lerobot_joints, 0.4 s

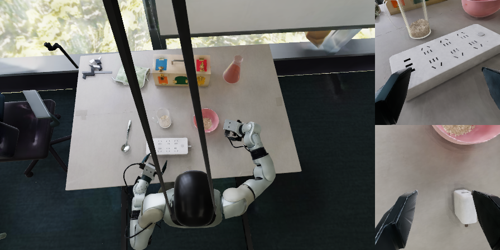R joints -54 -62 32 7 2 34 76, 328 -197 90, 21 34 -92, 95 -28 12, 60. L joints 36 22 10 -37 -12 5 -28, 200 163 57, 88 -39 -28, -44 -89 -10, 82. Camera 40 33 1037, 32 -2 -95, 0 -100 1
{"right_j1.pos": -53.7, "right_j2.pos": -61.7, "right_j3.pos": 31.8, "right_j4.pos": 7.5, "right_j5.pos": 1.6, "right_j6.pos": 33.7, "right_j7.pos": 76.4, "right_grip.pos": 73, "left_j1.pos": 35.9, "left_j2.pos": 21.5, "left_j3.pos": 9.7, "left_j4.pos": -36.9, "left_j5.pos": -12.3, "left_j6.pos": 5.0, "left_j7.pos": -28.0, "left_grip.pos": 100}

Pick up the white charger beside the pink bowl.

{"right_j1.pos": -67.6, "right_j2.pos": -57.4, "right_j3.pos": 44.2, "right_j4.pos": 29.5, "right_j5.pos": -8.4, "right_j6.pos": 19.6, "right_j7.pos": 82.0, "right_grip.pos": 72, "left_j1.pos": 35.9, "left_j2.pos": 21.5, "left_j3.pos": 9.7, "left_j4.pos": -36.9, "left_j5.pos": -12.3, "left_j6.pos": 5.0, "left_j7.pos": -28.0, "left_grip.pos": 100}
